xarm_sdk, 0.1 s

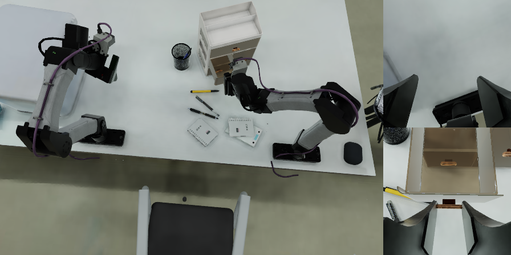R 271 -109 109, 83 34 -43, 38 -92 1, 35. L 198 380 219, 51 -23 -83, -42 -91 0, 86. Camera -301 20 1036, 35 1 -94, 8 -100 2
right.set_servo_cartesian([270.7, -109.2, 109.3, 179.0, -64.5, 23.4])
right.set_gripper_position(343)
left.set_servo_cartesian([198.3, 380.2, 218.9, -179.8, -34.1, -24.9])
left.set_gripper_position(842)

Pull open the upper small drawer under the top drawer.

right.set_servo_cartesian([272.1, -111.0, 111.0, 179.2, -64.6, 22.8])
right.set_gripper_position(0)
left.set_servo_cartesian([198.3, 380.2, 218.9, -179.9, -34.2, -24.9])
left.set_gripper_position(850)
